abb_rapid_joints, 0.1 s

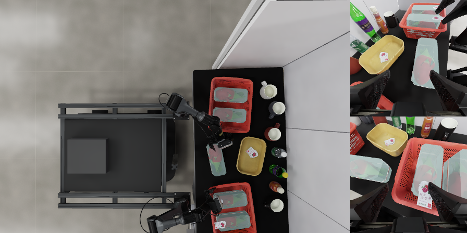R joints 11 46 -34 11 45 -13, 207 -227 152, 58 28 -76, 38 -93 -5, 98. L joints -29 71 -49 -40 40 66, 242 80 159, 30 -64 -70, -93 -37 -6, 99. Camera -14 244 2011, -2 1 -100, 100 -1 -2
T_ROB_R: MoveAbsJ [11.4,45.7,-34.3,11.2,45.5,-13.2], vmax, fine, tool0;
T_ROB_R: g_MoveTo 98.4;
T_ROB_L: MoveAbsJ [-28.6,71.0,-48.7,-39.6,40.4,66.2], vmax, fine, tool0;
T_ROB_L: g_MoveTo 98.8;

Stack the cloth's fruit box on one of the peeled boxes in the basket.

T_ROB_R: MoveAbsJ [9.2,42.9,-32.8,4.9,43.8,-5.8], vmax, fine, tool0;
T_ROB_R: g_MoveTo 99.7;
T_ROB_L: MoveAbsJ [-29.1,70.0,-46.8,-41.5,45.3,69.7], vmax, fine, tool0;
T_ROB_L: g_MoveTo 99.8;
